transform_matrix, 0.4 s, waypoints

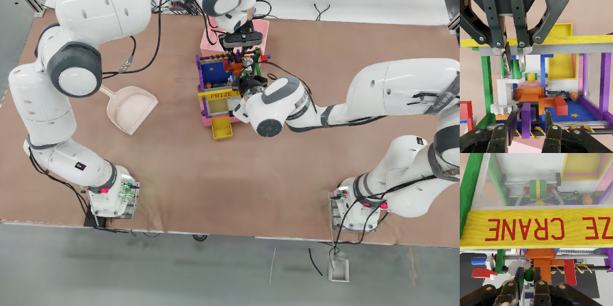R 377 -23 300, 85 19 -49, -22 98 -1, 13. L 444 13 340, 0 1 -100, -20 98 1, 34. Camera -207 10 1090, 32 1 -95, 5 -100 1
right matrix: -0.479 -0.218 0.850 0.377 -0.115 0.976 0.185 -0.023 -0.870 -0.009 -0.492 0.300; gripper: 0.013
left matrix: -0.979 -0.205 -0.003 0.444 -0.205 0.979 0.011 0.013 0.000 0.011 -1.000 0.340; gripper: 0.034

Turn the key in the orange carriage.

right matrix: -0.482 -0.207 0.851 0.377 -0.104 0.978 0.179 -0.023 -0.870 -0.003 -0.493 0.300; gripper: 0.000
left matrix: -0.962 -0.274 -0.001 0.442 -0.274 0.962 0.000 0.009 0.001 0.000 -1.000 0.362
